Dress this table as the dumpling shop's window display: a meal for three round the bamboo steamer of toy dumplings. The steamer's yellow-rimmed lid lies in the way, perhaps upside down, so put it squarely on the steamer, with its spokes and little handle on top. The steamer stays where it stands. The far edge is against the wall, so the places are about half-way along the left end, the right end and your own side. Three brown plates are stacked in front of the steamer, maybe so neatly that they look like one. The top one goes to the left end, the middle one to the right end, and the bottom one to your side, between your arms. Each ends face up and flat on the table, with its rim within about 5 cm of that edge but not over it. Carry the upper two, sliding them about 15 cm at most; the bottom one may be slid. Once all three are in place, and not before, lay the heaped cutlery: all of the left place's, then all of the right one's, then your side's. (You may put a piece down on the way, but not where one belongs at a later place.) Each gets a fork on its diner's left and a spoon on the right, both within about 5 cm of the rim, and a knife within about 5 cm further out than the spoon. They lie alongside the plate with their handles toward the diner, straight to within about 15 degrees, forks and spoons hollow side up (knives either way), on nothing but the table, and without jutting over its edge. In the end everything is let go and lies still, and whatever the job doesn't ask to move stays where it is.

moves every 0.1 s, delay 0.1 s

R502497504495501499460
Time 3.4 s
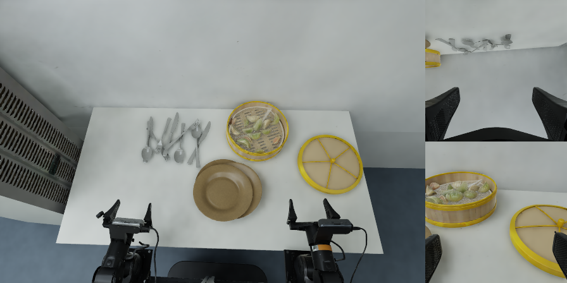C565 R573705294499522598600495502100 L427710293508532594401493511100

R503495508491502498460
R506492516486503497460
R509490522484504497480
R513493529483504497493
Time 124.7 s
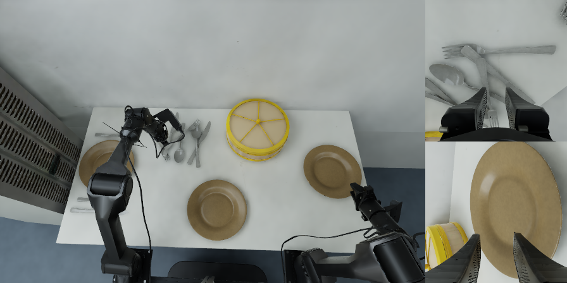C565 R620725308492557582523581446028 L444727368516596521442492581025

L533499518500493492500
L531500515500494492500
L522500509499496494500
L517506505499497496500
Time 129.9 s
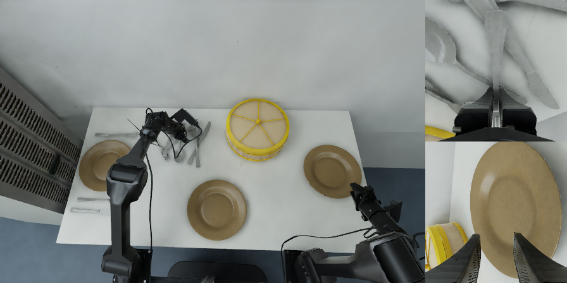C565 R620725308492557582523581446028 L460743376525594524433499574006

L500499500500500500495
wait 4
L500486500
L500472499
L500460499
L499452500
L499464501
L498480501
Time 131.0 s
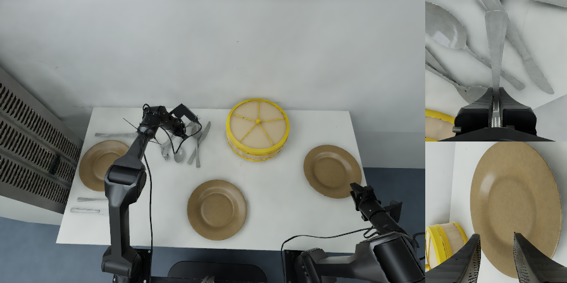C565 R620725308492557582523581446028 L460732375526594523434500575006

L498491501
L498495501
L498495502
L498495502
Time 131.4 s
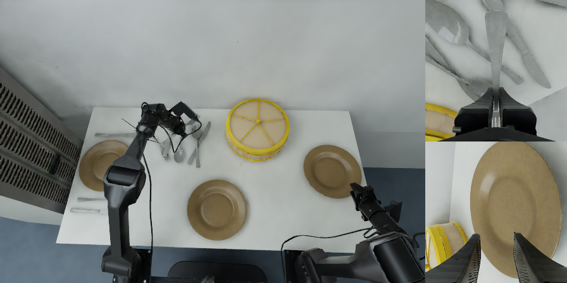C565 R620725308492557582523581446028 L460731375526594523433500575006

L498495502
L499497501
L499498501
hold
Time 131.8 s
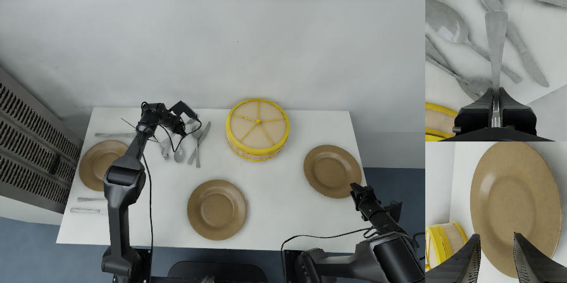C565 R620725308492557582523581446028 L460730376525594524433499574006

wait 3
L510499492500505500495
L519499484499510501495
L528501474499516502495
L533505467498519502495
L528506470498517501495
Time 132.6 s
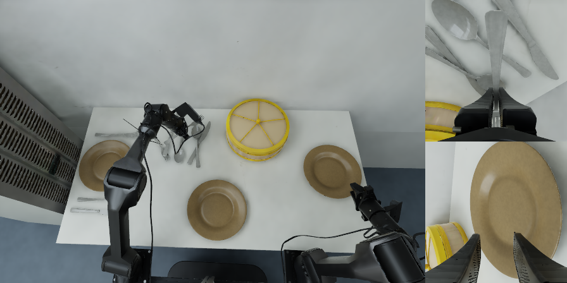C565 R620725308492557582523581446028 L466728370527594521443498582006

L527507470498517501495
L528507468499517501495
L525507470499516501495
L528508469499516500495
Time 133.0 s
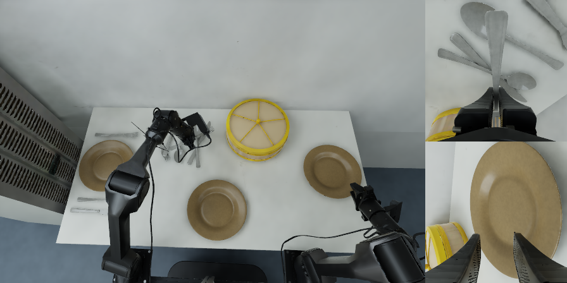C565 R620725308492557582523581446028 L475729360528595514460499591006

L530508469499516500495
L528508471500515500495
L531508471500516500495
L533508471500517499495
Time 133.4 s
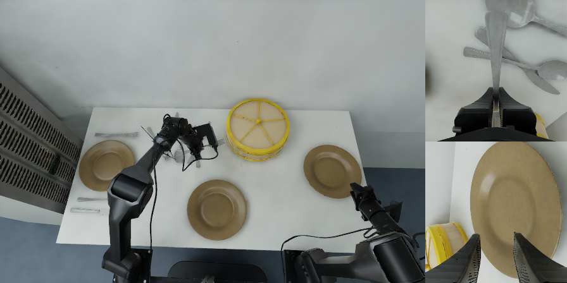C565 R620725308492557582523581446028 L484730351529595509476499597006

L533508473500516499495
L535507474501516499495
L537506474501516499495
L537506475501516499495
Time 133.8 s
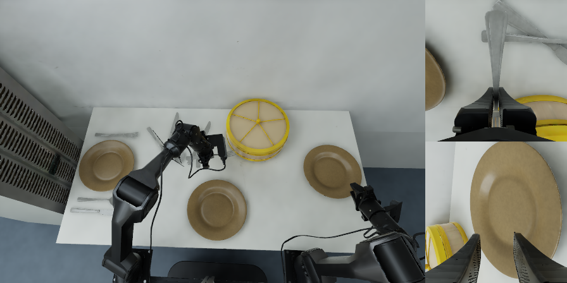C565 R620725308492557582523581446028 L495731343531595504494498600006

L539506476501515499495
L540505477501515499495
L541506477501515498495
L528506484500511499495
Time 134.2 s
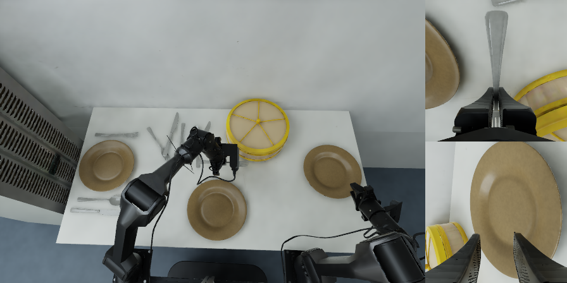C565 R620725308492557582523581446028 L508731336533594502511495599006

L528507484500511499495
L532508481501512499495
L534509479501513499495
L537512475501514499495
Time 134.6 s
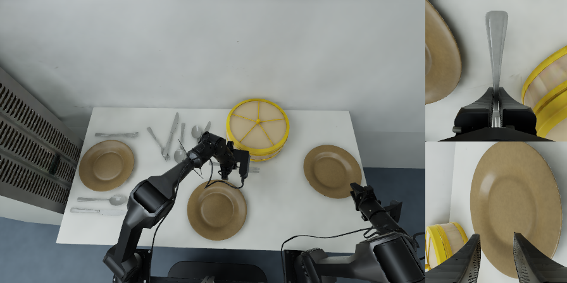C565 R620725308492557582523581446028 L518731331535594500523492597006

L534514478500513499495
L526514483500510499495
L516518489499506500495
L509521493499503500495
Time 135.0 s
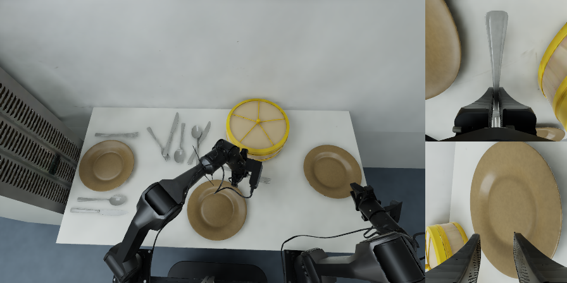C565 R620725308492557582523581446028 L527734325535594497534490594006

L506523496
L504518497
L502518497
L501518496
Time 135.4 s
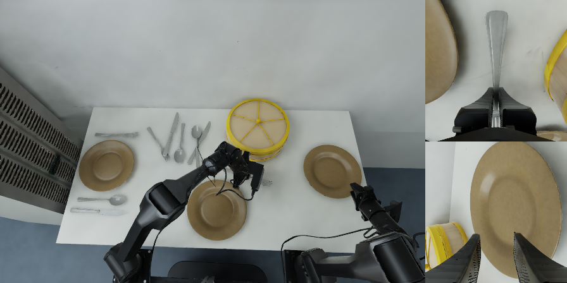C565 R620725308492557582523581446028 L528738325535594497535490593006

L501519496
L501519496
L500519496
L500519496
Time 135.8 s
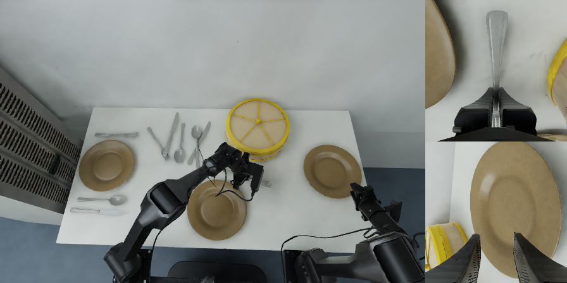C565 R620725308492557582523581446028 L528741325535594497535490593006

L500517495
L500514496
L500511496
L500510496
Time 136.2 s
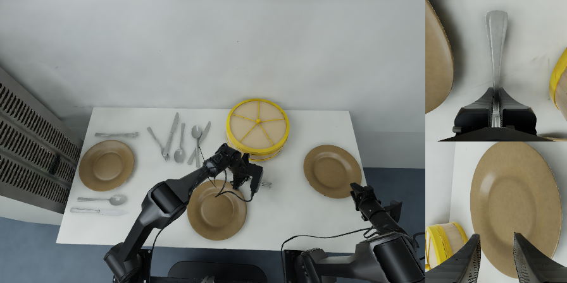C565 R620725308492557582523581446028 L528742325535594497535490593006

L500510496
L500510496
L500509496
L500505497
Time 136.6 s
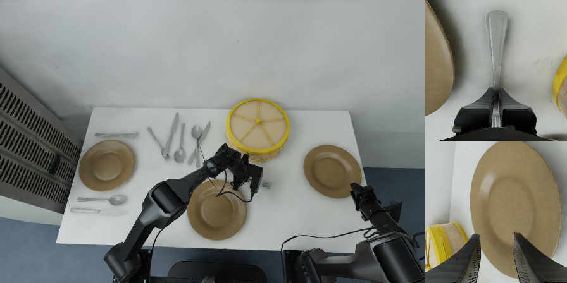C565 R620725308492557582523581446028 L528744324535594496535491593006

L500502498
hold
hold
hold
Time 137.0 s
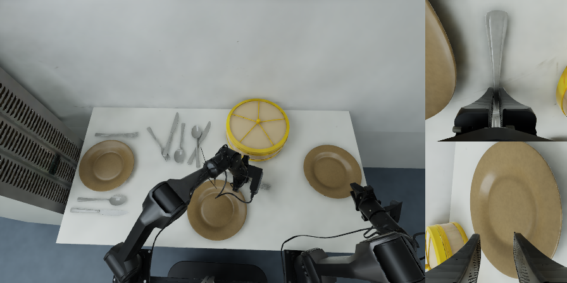C565 R620725308492557582523581446028 L528745324535594495535492593006

hold
R496500505500496497500 L500499500500501500520
R492499509499492493500 L500499500500501500520
R486499515499487489500 L500499500500501500514
R484499519499484486500
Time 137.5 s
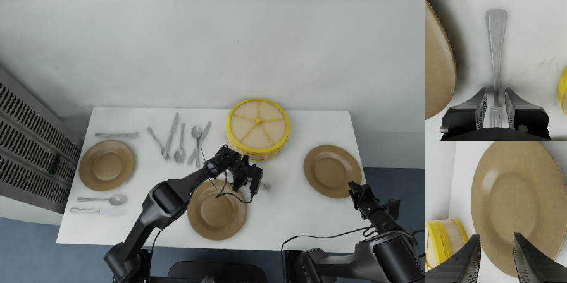C565 R618725310489557581530580448028 L528745324535594495536491593025

R481498520500482484500 L500486500
R480497521500481483500 L500473500
R480497519500482483500 L492463504501498499500
R480497518501482484500 L483457508503495499500
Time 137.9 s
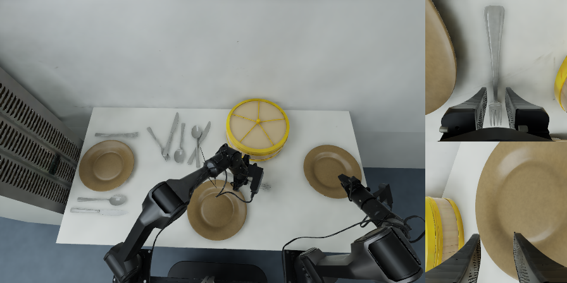C565 R611725318481560578553573457028 L528740324536593495536491593025

R485498513501487488500 L482465509503495499500
R486498511501488489500 L474472512503493500500
R487498511501488489500 L467477513503492500500
R486497512501487488500 L462475515503491500500
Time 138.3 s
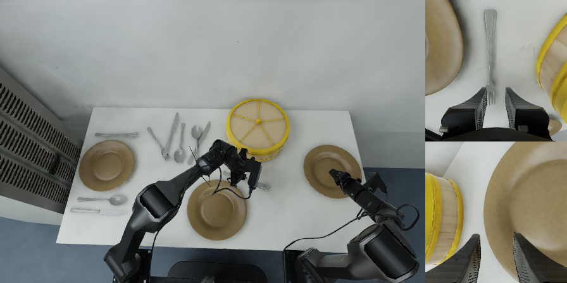C565 R605724322476561575566567467028 L523728326538593500531487594025

R490497508501491491500 L472481512503493500500
R490497507501491491500 L472481513504492499500
R487497508501490490500 L468480512504492499500
R485497511501488489500 L463477514505490498500
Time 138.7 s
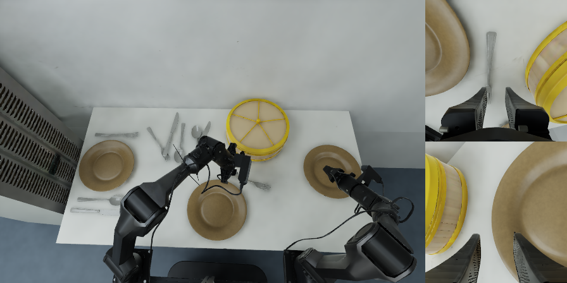C565 R601723326473563573575561476028 L514722328539592505525484596025

R489498508501491491500 L472482513504492499500
R489497507501491491500 L472481512505492499500
R487497508502490490500 L468480511505492499500
R484496510502488489500 L462476512506490498500
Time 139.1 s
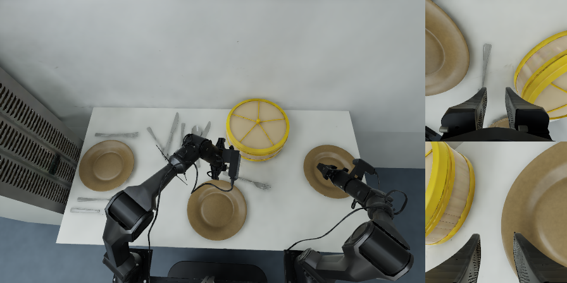C565 R596723329470565570583554486028 L505715331540591512517480596025

R489497507502491492500 L471482512505492499500
R489497507502491492500 L471481511506492499500
R487496507502490491500 L469479511506492499500
R483496509502488489500 L463475512506490498500
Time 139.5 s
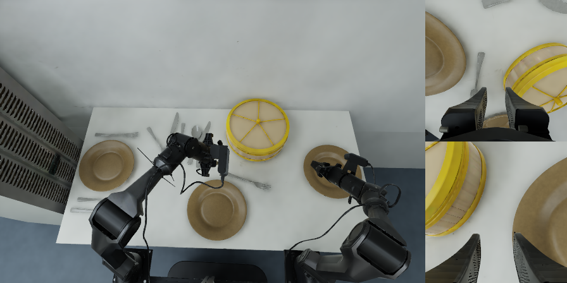C565 R590722332466566567588548497028 L496708334541589520509474596025

R488497506502491491500 L471481510505492498500
R488497506502491491500 L471481510505492498500
R486496507503490491500 L469479510506492498500
R483495509503488490500 L465474511507491498500
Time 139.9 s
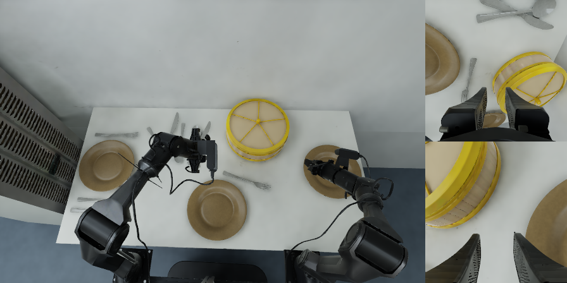C565 R585721334464568564591541508028 L486701337541587528500469595025

R488495506503491492500 L474480509505493498500
R488495506503491491500 L473480509505493498500
R486495507503490491500 L470478509505492498500
R483495508503488489500 L464474509506490498500
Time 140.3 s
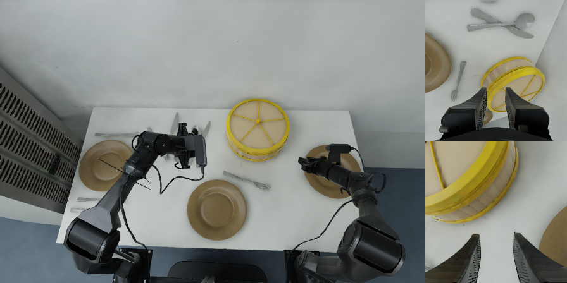C565 R579720336461569561592534520028 L478693340541583537492463593025

R489496506503491492500 L474481506505493498500
R489496506503491492500 L473482504504493498500
R486495507503490491500 L469481504504492498500
R482494508504488490500 L463476505506490497500
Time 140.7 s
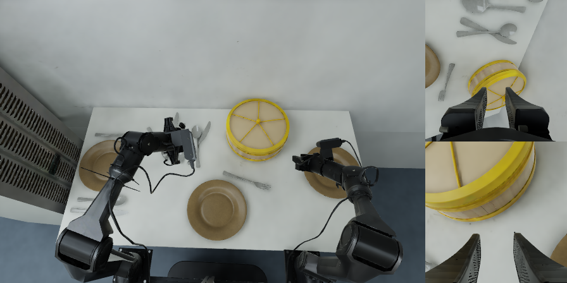C565 R573719339460571558591526532028 L469686342539580546483458589025

R488496506503492492500 L472482503504493498500
R489496506503492492500 L472483502504493498500
R487496507504491491500 L468482501505491498500
R483495508504489490500 L462478501506489498500
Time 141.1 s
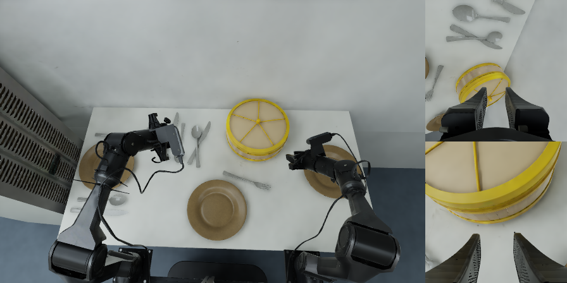C565 R567718340459573555588517544028 L459679344537576554474453584025

R488496506503492493500 L472483500505492499500
R484495508504489491500 L485491501502496499500
R479495510505486489500 L493498500
R472495513506483487500 L496500500
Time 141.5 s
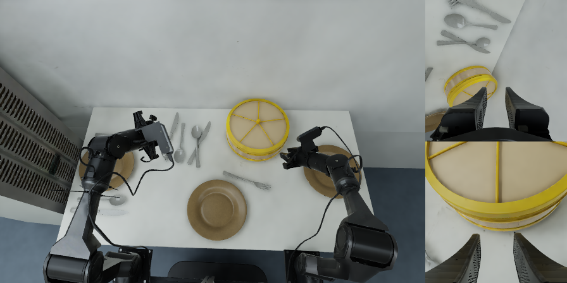C565 R560715343457574552582507557028 L453675344535573559468450581025

R471496513506482486500 L497500500
R471497514506482486500 L497500500
R471497514507482485500 L497500500
R471497515507482485500 L498500500
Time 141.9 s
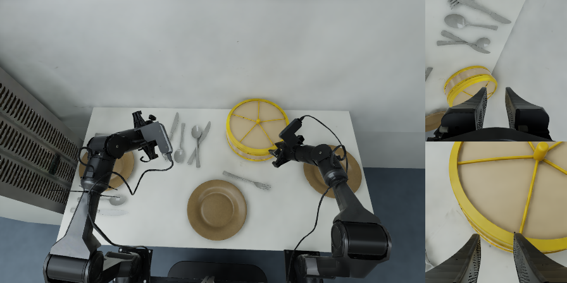C565 R549713347457577547566491575028 L452675344535573559468450581025

R471497516508483486500
R471498517508483486500
R470498517509483486500
R470498518510483486500
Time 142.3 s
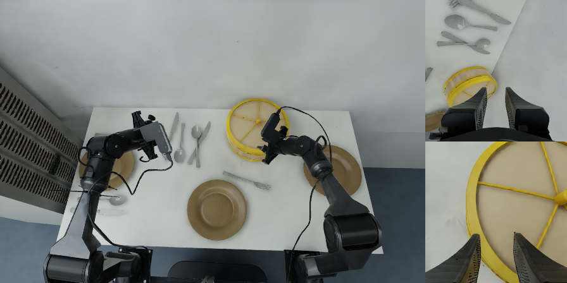C565 R537711351459580544545476586028 L452675344535573559468450581025

R469498518510483486500
R468499518510483486500
R468499518510483486500
R468500518511483486500
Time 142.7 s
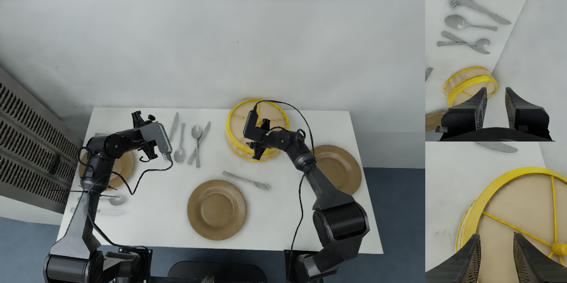C565 R525710356462582543521462590028 L452675344535573559468450581025

R467501517511483486500
R466502516511483486500
R466503516511482486500
R465504515511482486500
